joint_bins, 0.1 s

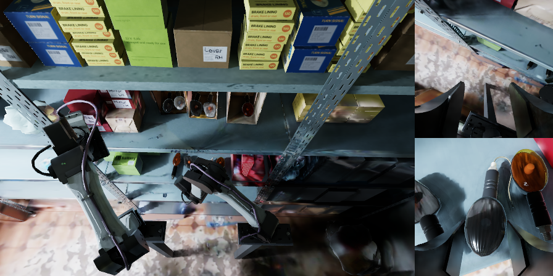R joints 58 153 61 35 66 53, 324 -1 29, 90 -29 -33, -31 -95 2, 53. L joints 36 56 76 -64 9 8, 201 369 472, 67 29 -68, 41 -91 1, 59. Camera -163 -20 1143, 54 1 -84, 2 -100 1

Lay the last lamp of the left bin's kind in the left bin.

128 119 124 121 128 129 35 128 128 128 128 128 128 174
